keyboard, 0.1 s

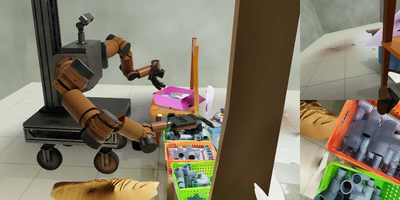R 220 764 1495, 11 97 22, -95 4 30, 150, tips -94 -45 167, -183 -206 116, -160 -231 112, -37 -90 43, -19 -109 35. L 128 723 2362, 78 63 -4, 26 -39 -88, 151, tips -94 46 167, -183 208 115, -159 231 111, -37 91 42, -19 109 35. Camera 973, 0 34 94, 100 0 0

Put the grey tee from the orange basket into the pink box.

R> d2 f1 s9 k1 e1 j1
